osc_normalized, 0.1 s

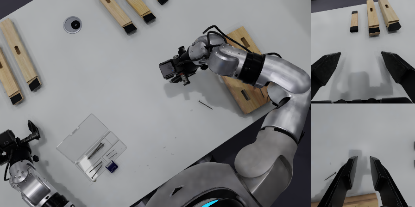R 284 -161 69, 16 41 -90, 97 -23 7, 25. L 415 278 32, 84 -1 -53, -8 -99 -10, 85. Camera 142 -9 773, 14 -10 -98, -58 -81 0

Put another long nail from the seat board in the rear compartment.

[-0.020, -0.090, -0.006, 0.016, 0.009, -0.031, 0.38, 0.000, 0.000, 0.000, 0.000, 0.000, 0.000, -1.00]
